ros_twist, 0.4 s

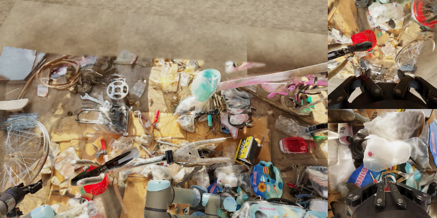R 112 -552 53, 13 -23 -97, -39 -91 16, 7. L 381 513 568, 45 -3 -89, 3 100 -2, 87. Camera 235 -127 1615, 37 -7 -93, -19 -98 0

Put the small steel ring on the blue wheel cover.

right_twist: {linear: {x: -0.001, y: 0.000, z: -0.001}, angular: {x: 0.00, y: 0.00, z: 0.00}}
right_gripper: {position: 0.020}
left_twist: {linear: {x: 0.000, y: 0.000, z: 0.000}, angular: {x: 0.00, y: 0.00, z: 0.00}}
left_gripper: {position: 0.087}
